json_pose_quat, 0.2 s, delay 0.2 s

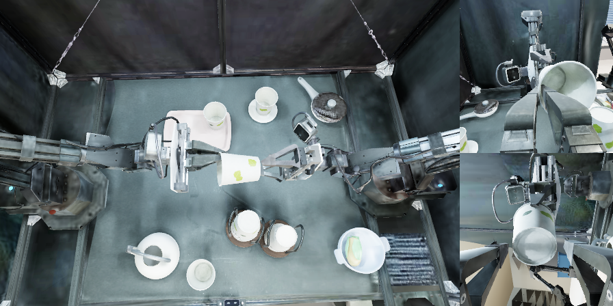R -5 -72 271, 0 99 15, -3 15 -99, 61. L 19 11 286, -4 -99 16, -100 4 -2, 1. Camera -175 9 838, 34 -2 -94, -4 -100 1
{"right": {"position": [-0.005, -0.072, 0.271], "rotation": [0.758, -0.652, 0.009, 0.010], "gripper": 0.061}, "left": {"position": [0.019, 0.011, 0.286], "rotation": [0.544, 0.442, -0.472, 0.535], "gripper": 0.001}}

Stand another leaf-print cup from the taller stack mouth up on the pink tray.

{"right": {"position": [-0.011, -0.085, 0.251], "rotation": [0.625, -0.780, 0.006, 0.013]}, "left": {"position": [0.054, 0.045, 0.263], "rotation": [0.434, 0.551, -0.515, 0.492], "gripper": 0.000}}
